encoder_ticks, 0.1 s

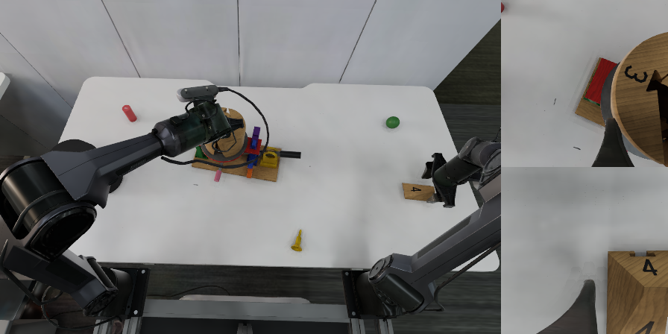R joints -41 120 -71 -8 39 61, 279 -574 34, 0 -10 -99, -99 11 -1, 75. L joints -44 104 -77 35 56 -74, 366 104 211, 50 18 -85, 25 -97 -5, 48. Camera -12 3 765, 44 -2 -90, 0 -100 2
1580,3417,1242,1955,2494,2745,75,1551,3229,1176,2450,2683,1202,48

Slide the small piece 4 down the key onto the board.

1579,3431,1249,1954,2481,2746,75,1551,3229,1176,2450,2683,1202,48
